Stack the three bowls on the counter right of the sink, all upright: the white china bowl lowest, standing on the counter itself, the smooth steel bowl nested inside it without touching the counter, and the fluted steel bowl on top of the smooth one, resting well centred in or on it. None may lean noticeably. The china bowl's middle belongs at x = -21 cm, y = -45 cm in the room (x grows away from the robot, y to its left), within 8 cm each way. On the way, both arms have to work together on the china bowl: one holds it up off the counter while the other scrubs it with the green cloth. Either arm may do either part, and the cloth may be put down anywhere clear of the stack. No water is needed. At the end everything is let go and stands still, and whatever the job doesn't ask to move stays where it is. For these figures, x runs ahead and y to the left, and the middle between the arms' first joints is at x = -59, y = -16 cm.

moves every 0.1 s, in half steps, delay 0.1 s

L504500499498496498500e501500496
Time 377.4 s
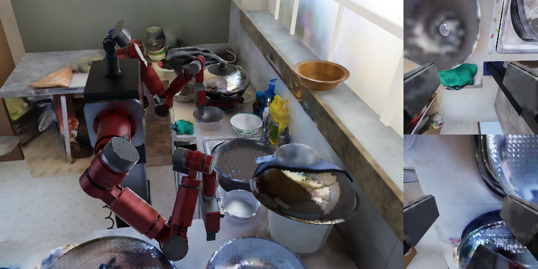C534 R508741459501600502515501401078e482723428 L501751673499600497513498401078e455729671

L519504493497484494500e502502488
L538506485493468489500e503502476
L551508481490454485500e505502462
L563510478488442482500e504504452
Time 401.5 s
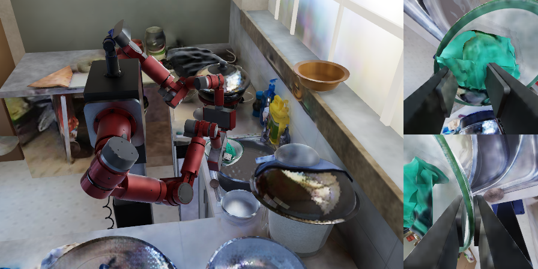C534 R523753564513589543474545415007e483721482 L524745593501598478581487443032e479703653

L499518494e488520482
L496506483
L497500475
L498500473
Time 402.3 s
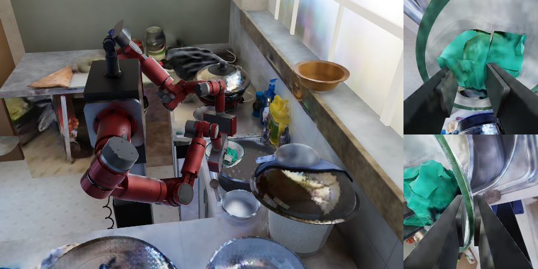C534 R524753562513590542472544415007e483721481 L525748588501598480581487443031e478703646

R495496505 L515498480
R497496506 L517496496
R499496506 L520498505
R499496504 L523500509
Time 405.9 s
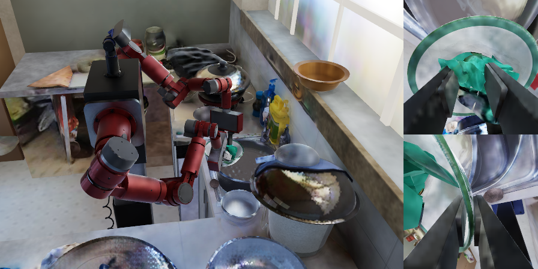C534 R523753564513589543474545415007e483721482 L531747592501598479581487442029e480700646

L484502514
L482502502
L477504491
L475506489
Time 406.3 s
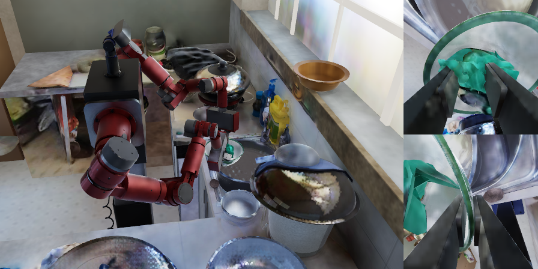C534 R523753564513589543474545415007e483721482 L527747594501598479581487443029e478704649

L479504491
L488502484
L495500475
L498500471
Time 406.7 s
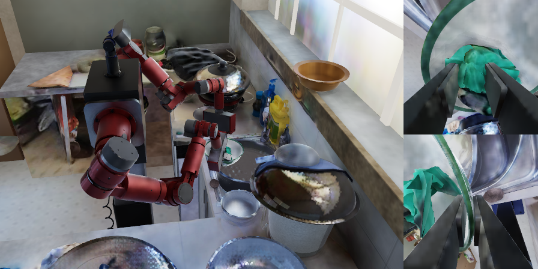C534 R523753564513589543474545415007e483721482 L524748591501598479581487443029e477706648

L499500478
L508500483
L518500484
L521498483
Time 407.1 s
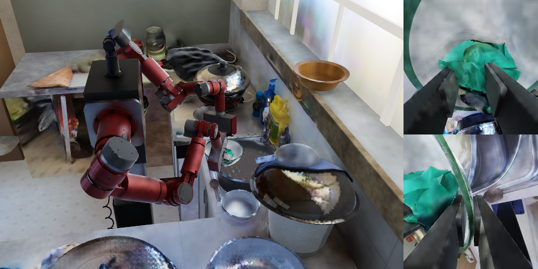C534 R523753564513589543473545415007e483721482 L525748587501598479581487443028e478704644

L516498484
L516498498500500500477
L523498509500500500478
L527500512500502500479
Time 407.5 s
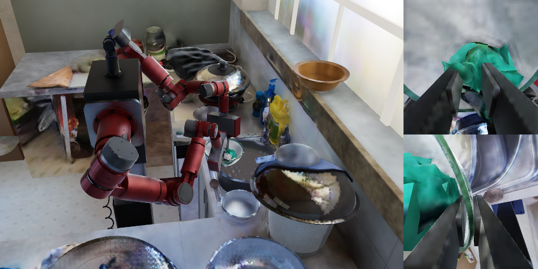C534 R523753564513589543473545415007e483721482 L529748585501598479581487443020e479700642

L519500509500500500481
L510498515500500500482
L505500523500500500483
L504500529500500500484
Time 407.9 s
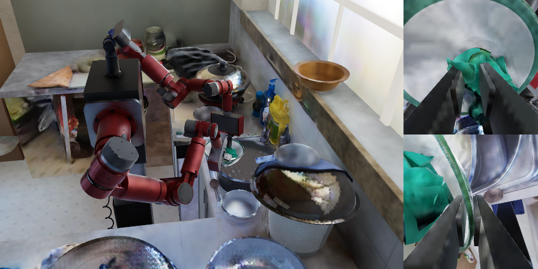C534 R523753564513589543473545415007e483721482 L532747588501598479581487442017e480698643

L503500525
L491502519
L480504515
L478506515
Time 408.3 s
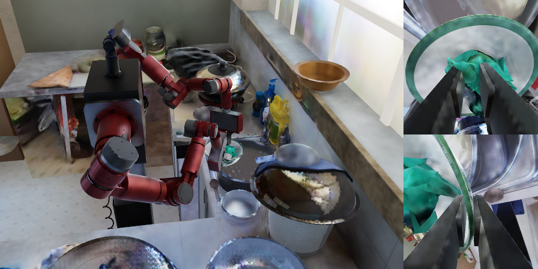C534 R523753564513589543474545415007e483721482 L531747592501598478581487442016e480700646

L484506514
L482504502
L477502491
L473502488
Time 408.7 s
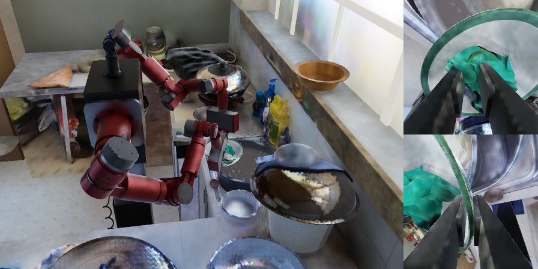C534 R523753564513589543474545415007e483721482 L527748594501598478581487443016e478704649

L479502491
L491456505
L498410516
L503398523
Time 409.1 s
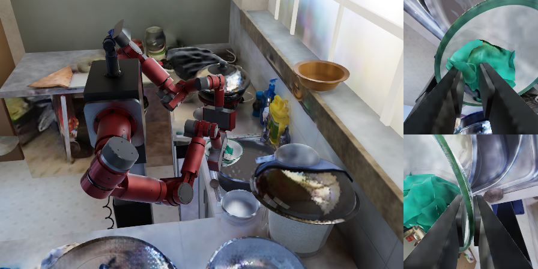C534 R523753564513589543474545415007e483721482 L523742594500598479581488442016e478704649

L502402529
L502402533
L501404536
L501404536
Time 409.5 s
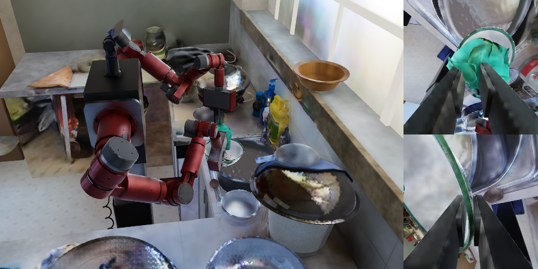C534 R523753564513589543474545415007e483721482 L523721600500598479581488442016e483693650

L501406536
L501446520
L503486505
L500500500
